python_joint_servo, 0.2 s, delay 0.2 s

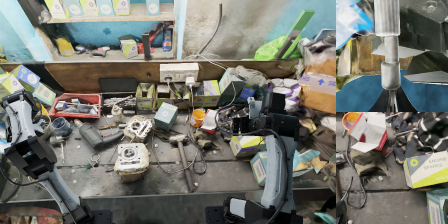R joints -13 77 98 -83 -7 -10, 276 -352 306, 49 1 -87, -1 -100 -1, 98. L joints 29 124 123 -90 -51 85, 292 627 214, -39 67 -63, -84 -54 -6, 7. Camera -98 -24 965, 57 -3 -82, -3 -100 1
right.servo_j([-0.223, 1.338, 1.708, -1.448, -0.116, -0.180])
right.gripper.move(0.098)
left.servo_j([0.513, 2.160, 2.147, -1.572, -0.895, 1.479])
left.gripper.move(0.007)

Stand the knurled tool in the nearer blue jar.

left.servo_j([0.497, 2.160, 2.025, -1.504, -0.924, 1.488])
left.gripper.move(0.000)
